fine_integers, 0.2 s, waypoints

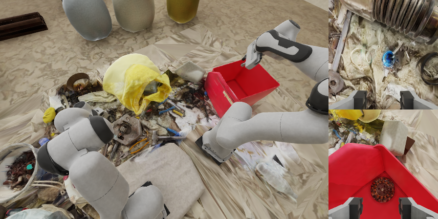R 247 -714 405, 29 18 -94, 53 -85 0, 43. L 591 297 93, -11 4 -99, 35 -93 -8, 37. Camera 35 117 1051, 35 -27 -90, -61 -79 0
24749,-71419,40457,-28824,-8350,-5144,4296,59076,29709,9275,-30277,-5510,1494,3730

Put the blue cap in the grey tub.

24750,-71413,40454,-28813,-8372,-5149,4272,61217,30082,7263,-29978,-3144,615,3961
